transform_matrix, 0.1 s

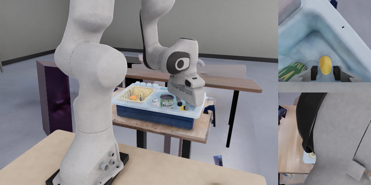R 368 -201 70, 0 0 -100, -65 -76 0, 32. Camera -474 -352 467, 85 36 -37, 39 -92 -1
matrix: 0.762 -0.648 -0.003 0.368 -0.648 -0.762 -0.002 -0.201 -0.001 0.003 -1.000 0.070; gripper: 0.032

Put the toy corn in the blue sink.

matrix: 0.766 -0.643 -0.002 0.369 -0.643 -0.766 -0.002 -0.202 -0.001 0.003 -1.000 0.072; gripper: 0.034
